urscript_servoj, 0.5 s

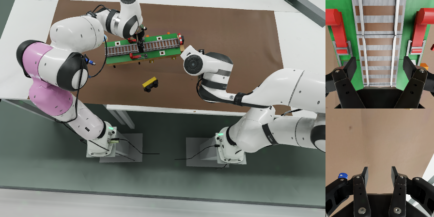R joints 59 -33 -5 -150 -43 115 -13, 329 -176 195, 50 -27 -82, 86 6 50, 45. L joints -44 1 15 -126 -2 131 -126, 495 176 94, 2 -6 -100, 98 21 1, 80. Camera -195 18 1042, 30 1 -95, 5 -100 1
servoj([1.0274, -0.5719, -0.0898, -2.6194, -0.7588, 2.0016, -0.2295]) # right
rq_move(125) # right
servoj([-0.7690, 0.0151, 0.2638, -2.2042, -0.0374, 2.2935, -2.1954]) # left
rq_move(23) # left

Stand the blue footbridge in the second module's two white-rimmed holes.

rq_move(124) # right
servoj([-0.7330, -0.0980, 0.2891, -2.1910, -0.0636, 2.1685, -2.0823]) # left
rq_move(38) # left
